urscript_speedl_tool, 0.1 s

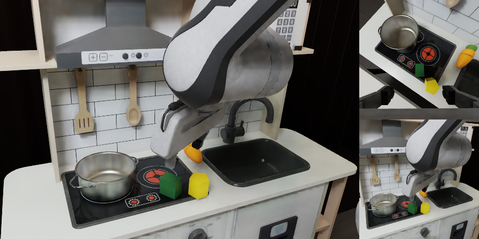R 25 289 527, -15 98 9, 54 0 84, 78. Camera 399, 2 39 92, 100 -5 0

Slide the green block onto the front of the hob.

speedl(in_tool([0.000, 0.000, 0.000, 0.00, 0.00, 0.00]), a=5)
rq_move(1)
